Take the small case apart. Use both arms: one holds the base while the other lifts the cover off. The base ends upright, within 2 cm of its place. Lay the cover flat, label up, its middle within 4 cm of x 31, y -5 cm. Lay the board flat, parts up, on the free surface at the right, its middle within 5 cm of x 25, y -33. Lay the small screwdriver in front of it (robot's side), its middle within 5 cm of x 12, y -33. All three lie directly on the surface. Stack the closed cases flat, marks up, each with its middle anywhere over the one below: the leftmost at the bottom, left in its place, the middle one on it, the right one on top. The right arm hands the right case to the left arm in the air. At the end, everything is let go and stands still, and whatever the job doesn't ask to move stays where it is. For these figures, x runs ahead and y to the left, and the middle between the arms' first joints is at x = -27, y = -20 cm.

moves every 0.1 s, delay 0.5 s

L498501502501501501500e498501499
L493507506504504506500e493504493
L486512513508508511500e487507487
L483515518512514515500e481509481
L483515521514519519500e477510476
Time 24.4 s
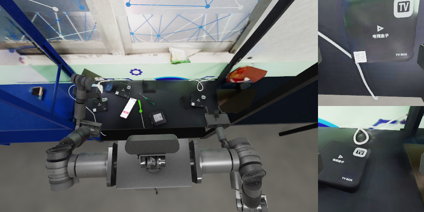C571 R596791349496537593600498505080e613764199 L383791361498600497600502505079e379767305

L488513523515525523500e473510473
L499510522515531524500e472509470
L515508519515536524500e471508468
L532508511514539523500e471506466
L548509498512541521500e472504466
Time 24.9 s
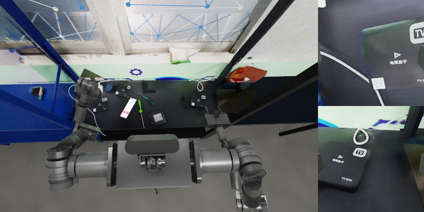C571 R596791349496537593600498505080e613764199 L378794370481597515598520491079e374769300

L561511485510542519500e474503466
L567511474508540516500e477501469
L565512464506535512500e480499473
L558510460505530509500e482498476
L543508464503523506500e487498482
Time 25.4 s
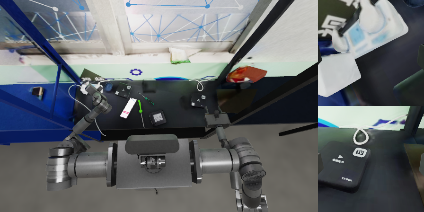C571 R596791349496537593600498505080e613764199 L386795384468572561558566452079e361773285

L525507476501513503500e492499488
L509505488500504501500e497500495
L502503494
L501502496
L500502497
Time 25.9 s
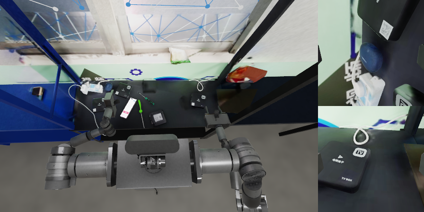C571 R596791349496537593600498505080e613764199 L420797372500556583503583444080e352773272

L500502497
L501502496
L501502498
L500501499
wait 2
R498501500500502503493 L500502502500500500493
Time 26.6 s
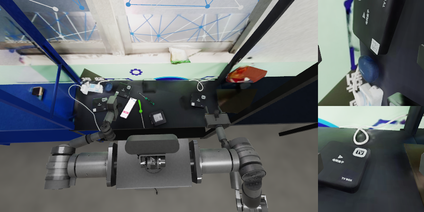C571 R596791349496537593600498505080e613764199 L424799368505555583497583445080e350773270

R497501500499503505493 L500505504500500500493
R493502500498507511485 L501509510500500500485e512510487
R490502500498510516485 L501513514500500501485e517513484
R487502500497513520485 L501518515499499500485
R485503500496514523485 L502519519499500500485
R484503501497515525485 L501516520500500500490e514507497
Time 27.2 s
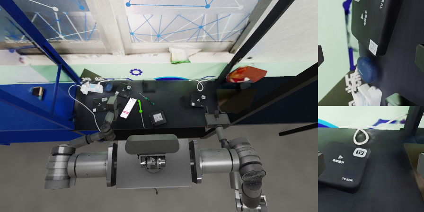C571 R596791349496538593600501504075e610765199 L424800368506555583497583445075e350773269

R485503500498515524490e430494511 L501513518501500500495e517509493
R485504499498516523500e434489510 L501511513
R486506499498517524500 L501510510
R486506499500516523500 L501506510
R486508497501517522500 L500505509e511505499
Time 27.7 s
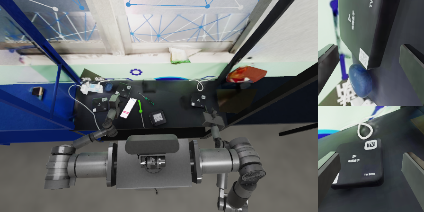C571 R590794348502544590593533482047e586767200 L425808376506556583495583444048e355776267

R486510496500517522500e465482504 L500504508e511505497
R486510496500517523500e482489500 L501504507
R487508497501516521500 L501502504
R500500500500500500500 L500500500
R500500500500500500500 L500500500
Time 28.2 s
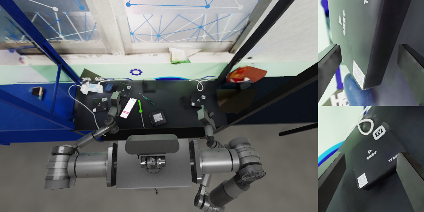C571 R582795348508548587561567457042e557762204 L425813383506556583495583445046e360778267

R499502499501505506500 L500498500
R497501499500502503500
hold
hold
hold
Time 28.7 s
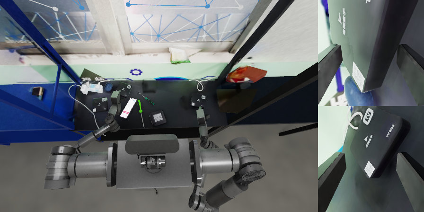C571 R578799346512552585531579447042e549758204 L425814384506556583496583444045e362779267

R499502501500502502500 L500500501
R498504502500503504500 L500500503
R495507505500507509500 L500500503
R494511507501510513500 L500500503
R492510509501510514500 L500500502500500500493
R493511508500511514500 L500500501500500500493e505503495
R495506506501507509500 L500500501500500500485e506503494
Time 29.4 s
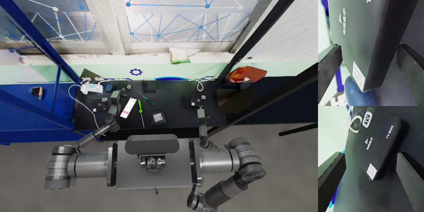C571 R578800346513552584524581446042e547757204 L425814384506556583496583444045e362779267

R496503504501504506500 L500500500500500499485
R498502502500502503500e505504501 L500500500500500500485
Re505503500 L500500500500500500485
L501500500500500500485
L500500500500500500493
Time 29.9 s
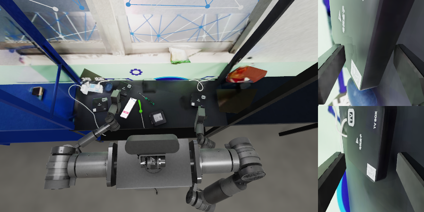C571 R575805349516555582494583445042e546759208 L425813386505556583495583445035e363780267

L501497500500500500493
L500494500500500500493
Re514507497 L500488500
Re518509496 L500482500
L500479501
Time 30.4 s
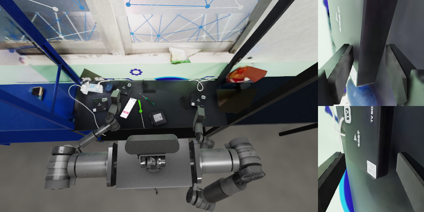C571 R574806350516556581489583445042e547760209 L425813386506556583496583445026e363780267

L501479501
Re519509497 L501485501
Re524512496 L501490501
L500495500
Le504502497
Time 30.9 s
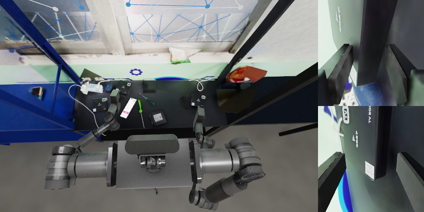C571 R574807350516556581490583445042e551763208 L425808385506556582497583444026e363780268

Le504502496
hold
hold
hold
hold
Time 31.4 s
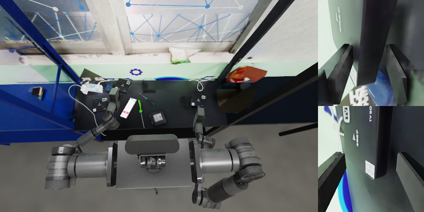C571 R574807350516556581490583445042e555765208 L425803385506556583496583444026e363779270

hold
hold
hold
R500501501 L498500498500499500490
R501502502 L496500496500497500490
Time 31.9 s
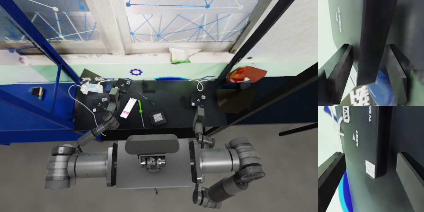C571 R574807350516556581489583445042e556765208 L425802385506556583496583444026e364780269

R502504506 L492500490500494500490
R503505509e520514508 L489499486500492500490
R504505511e525517510 L485499479499488500490
R505504514 L481499474498485500490
R504505513 L481499470498484499490
R504506512 L478498468499483499490
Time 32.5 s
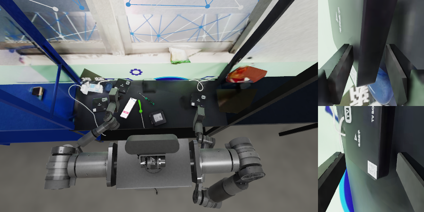C571 R574807351516556581489583445042e557766209 L423802384503556583497583445026e365780267

R503505509e517510508 L477498467499482499490
R502504507e519510506 L477499467498482499490
R502502507 L478499467498482499490
R502503505 L477498468499482500490e530503477
R501503504 L478499470499483500490e526502479
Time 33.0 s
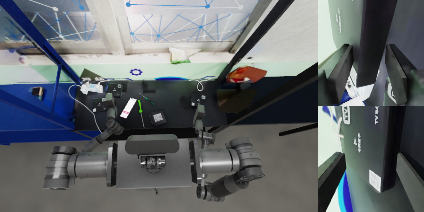C571 R575810357516556581489583445042e564772214 L412800372480556580511583445026e375785257

R501503504e511505504 L480501471498484499490
R501503505e513506504 L484503478499488499490
R502502506 L486505484499490499490
R501502505 L490507490499493500490
R501503504 L494508495500496500490
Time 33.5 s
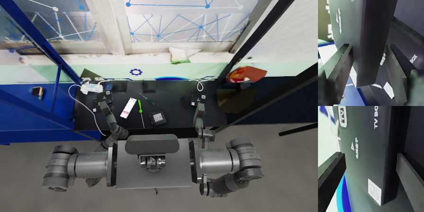C571 R576812360516556581489583445042e569775218 L400798354455557568529582450026e388787246

R501503504 L496508498
R501502504e509504503 L498507501
R501502503e511503502 L499505501
R501501502 L500503500
R501500501501500500493 L500501500500500500524
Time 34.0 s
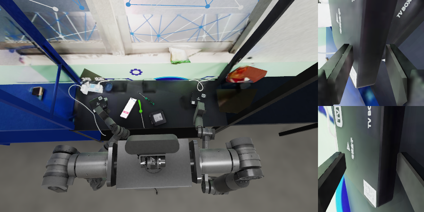C571 R577813362516556581489583445042e572777220 L392800345443559557539581456026e395787241

R500500500501500500493 L500500500500500500524
R500501499500500500485 L500500500500500500510
R500501500500500500485
R500500500500500500485
R500500500500500500486
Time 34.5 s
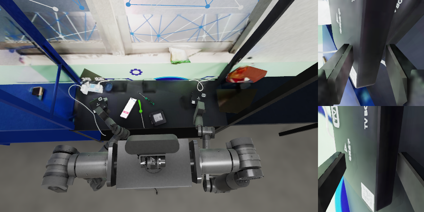C571 R577814364516556582489583445040e574779222 L392803345443559557540581456032e394787241

R500499500500500500487
R500500500500500500493
R500500500500500500493
R500500500500500500493
hold
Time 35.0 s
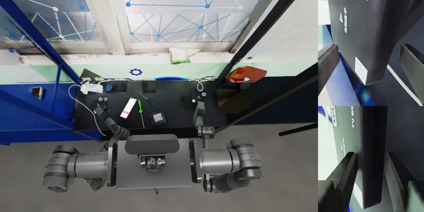C571 R577814364516555582489583446022e575779222 L392803345443559557540581456049e394787241

R500497500
R500494500
R500488500
R500482500
R500479501
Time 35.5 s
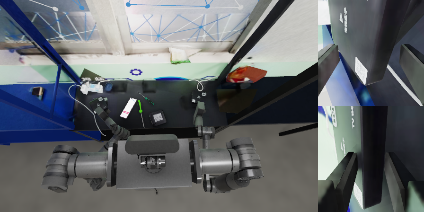C571 R577814364516555582489583446022e575779222 L392803345443559557540581456049e394787241

R500479501e504503505
R500485501e505503504
R500490502
R501496501
hold
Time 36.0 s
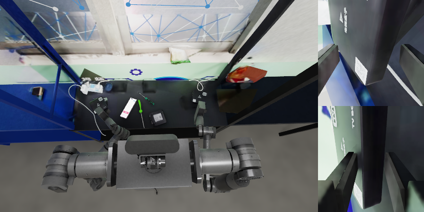C571 R578810363516556581490583445022e575779222 L392803345443559557540581456049e394787241

hold
hold
R497499501500498500490 L502498498
R494499502 L504496496
R487499504501495500490 L513492494500502500500
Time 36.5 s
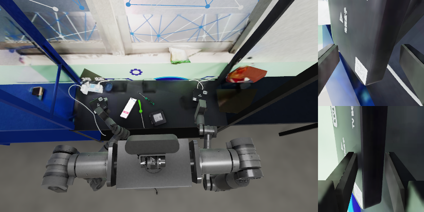C571 R577804363516556581489583445022e575779224 L392803345443559557540581456049e394787241

R479499506501491500490 L521488492500504500500
R473498508501488500490 L533489499501511499500
R468497510501486500490 L542492506502517499500
R464497512501484499490 L548494512503522500500
R461497514502483499490 L551496517503525500500e491499496
R458497514502482500490e519507523 L553496519503526500500e492499497
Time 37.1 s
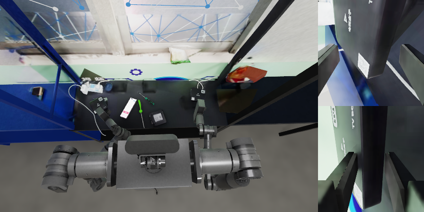C571 R573803364511555583492583445021e578780225 L395800343443558558538581456049e395787240

R459497514502482500490e517506526 L552497517503525499500
R459496513502483501490 L551496518503525500500
R460496514502483500490 L550495519503525500500e488500514
R460497514502482499490 L550495520504525500500e491500514
R460496515502482499490 L550496519504524500500
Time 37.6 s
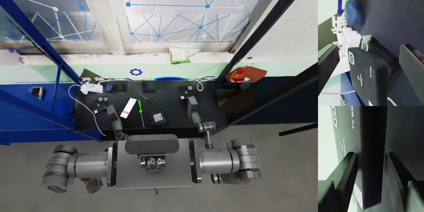C571 R553802369486554583508584447021e590784234 L419796350469555578521583449049e392787239

R461496515502483500490e510500541 L550496519503525500500
R460495515502483500490e505498542 L550494521504525500500
R462496514502484500490 L547494522505524500500e491495540
R465496513502485500490 L546495522504523501500e495493541
R473497511501488500490 L537498520502516500500
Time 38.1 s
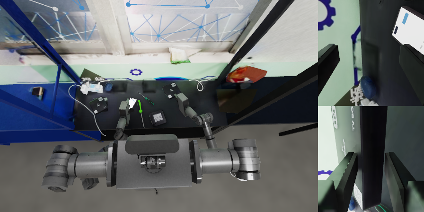C571 R529801375458551575524586455021e599786251 L449795360511551585497586449049e386787246

R478498510501491500490 L529498520503512500500
R486498507501494499490 L517501514502506500500e508498514
R492499504500497500490 L506501510e514504497
R496499502 L504500503
hold
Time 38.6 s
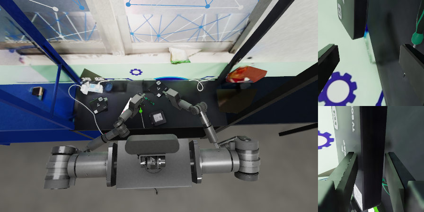C571 R508799380437549560536587466021e602785272 L475794370548547574476588460049e378784266

hold
hold
hold
L502502502
L503504503
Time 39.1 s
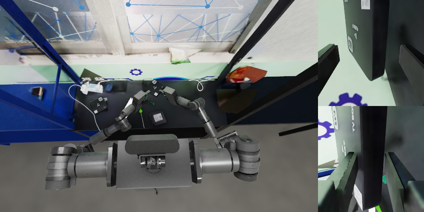C571 R504799382432549555539587470021e602784279 L482794375554545571473589464049e380783274

L505507506500501500500
L508509508
L508509510e518504493
L509508510500500499500e520505491
L508505508
L505504506
L503502504
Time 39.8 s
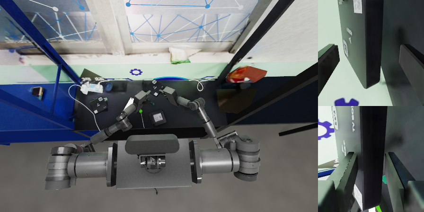C571 R504799382432549555539587470021e602784279 L484797377554545571473589464049e381783274

L502501503
L501500501500500500493e507502495
L500500500500500500493e506502494
L500500500500500499485
L500500500500500500485
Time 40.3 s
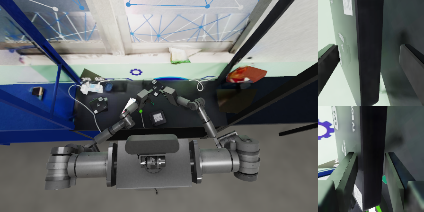C571 R503799382432549555539587470021e602784279 L487800381555545571473589464049e388784273

L499501500500500500485
L501499500500500500485
L500501500500500500485
L500499500500500500493
L499500500500500500493
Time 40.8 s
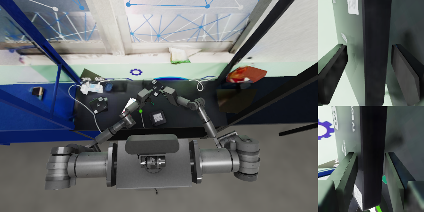C571 R503799382432549555539587470021e602784279 L487800382555544571473590464033e389785273

L501499501501500500493
L500501500
hold
hold
hold
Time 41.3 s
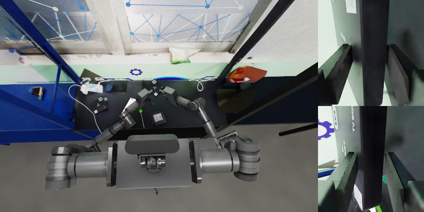C571 R503799382432549555539587469021e602784279 L487800382555545571474590464027e389785273

R500500500500500500520
R500500500500500500520
R500500500500500500507
hold
hold
hold
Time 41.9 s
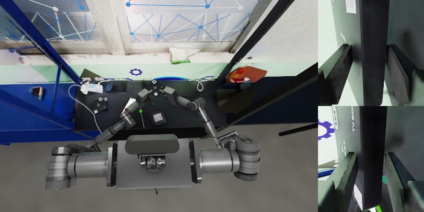C571 R503799382432549555539587470027e602784279 L487800382555544571473590464027e390785273

R503498498
R506496495
R508493492498502500500 L493499498499497500490
R509493489496505500500 L487498496499494500490
R502495490492510501500 L473497490499488499490
R496499491487514502500 L460496485498482499490
R489499493485517503500 L449497478497477499490e530505436
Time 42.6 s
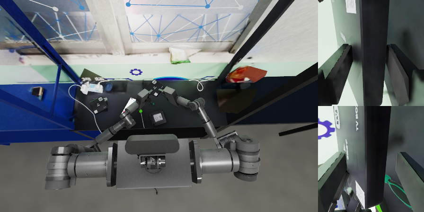C571 R503798382432549555539587470040e601784279 L487800382555545571473590465027e390785271

R484500495484519503500 L443496476497473499490
R480500495483519503500 L443497475496473499490
R479500495483519503500 L443497475496473499490e519495462
R480499495483519503500 L441495476497472499490e509496476
R480499495483519503500 L443494477498474500490
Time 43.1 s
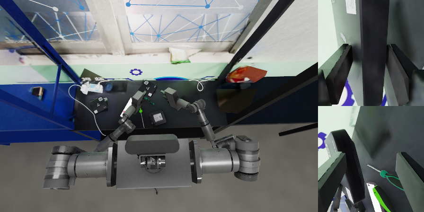C571 R507798377443558558531580449040e593785274 L472797378537545581481589459027e396787257

R480499495484519503500 L443494477497474499490
R480500495484519503500e472483523 L443494477497473499490e507499498
R481500496483519503500e480482529 L442494478497473499490e498503511
R485499499484518502500 L442491481498475501490
R483500497484518502500 L448493483499476500490
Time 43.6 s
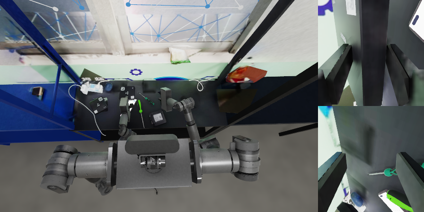C571 R500800374463576554503559419040e565781275 L440794365492549587506587451027e410786234

R482501496483518503500e484478530 L455498484499479500490e494504519
R481501496483518503500e497480539 L469503491499486500490e478508522
R487501500485518501500 L481504500500494501490
R490505501489514500500 L490508502
R492509502491510500500 L496510502e476504511
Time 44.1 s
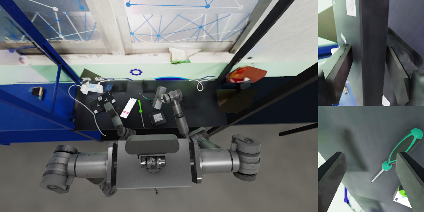C571 R493802372478590538468530410040e549771285 L409791352452553570530585456027e415784232

R495507502495505500500 L498508501e473505514
R498505502 L498502504
R499503500 L499501502501500501524
L500500500501500500524
L500500500500500500510
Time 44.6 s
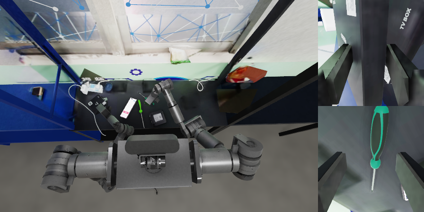C571 R485805369484597517439504421040e544761299 L396794348440555558539584461027e412786238

Le497501504
hold
hold
hold
hold
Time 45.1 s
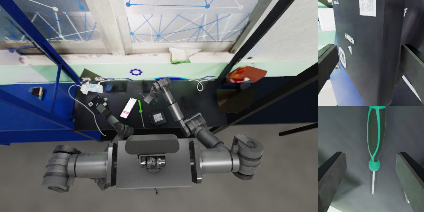C571 R484807370485598515437502422040e544759301 L396796349440554559538584462051e405787241

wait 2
R500503500
R499507500499501500500
R498512500
R497516500
R497517500
R497517500499500501500
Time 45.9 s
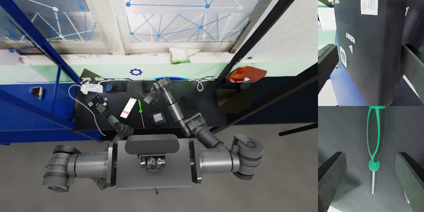C571 R484807370485598515437502422040e544759301 L395795349440554559538584462051e404787241

R498514500
R499511500
R499508501
R500505501
R500502500500500500494
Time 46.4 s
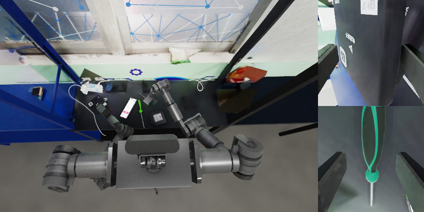C571 R482814370484598514436501423040e544760301 L395796349440554559538584462051e404787241

R500500500500500500494
R500500500500500500487
R500500500500500500487
R500500501500500500487
R500500500500500500487
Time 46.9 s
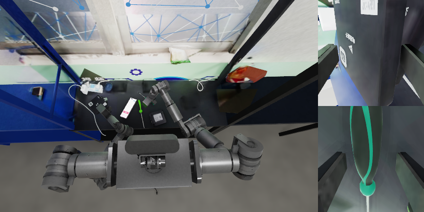C571 R481819370484598514437500423039e544760300 L395796349440554559538584462051e404787242

R500500500500500500489
R500500500500500500490
R500500500500500500491
R500500500500500500494
R500500500500500500504
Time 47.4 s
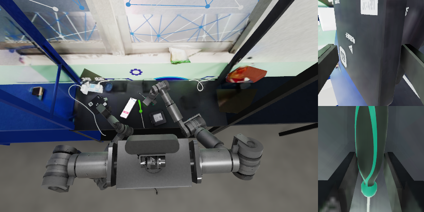C571 R481819370484598514437500423019e544760300 L395796349440554559538584462051e404787242

hold
hold
R500497500
R500495500
R500489500
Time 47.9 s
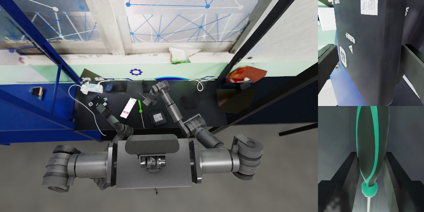C571 R481819370484598514437500423017e544760300 L395796349440554559538584462051e404787242

R500483500
R500481501
R500481502
R500486502
R500491501
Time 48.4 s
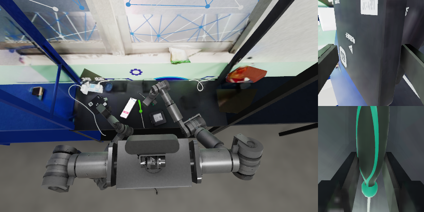C571 R482818370484598513437500423017e544760300 L395796349440554559538584462051e404787242

R499496500
hold
hold
hold
hold
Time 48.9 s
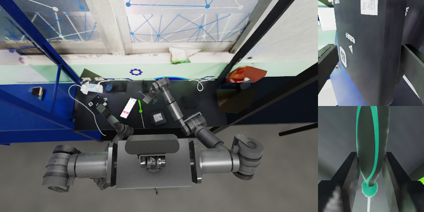C571 R482810370484598513436500423017e544758302 L395796349440554559538584462051e404787242

R506500497 L503498497
R512501495 L505496495
R525503488 L513492490499501499500e500501504
R537503482 L521489486498503499500e503501505
R547505478 L535491487494508497500
R553506476 L544495488490512495500
R556507474e525527468 L555500491488516493500
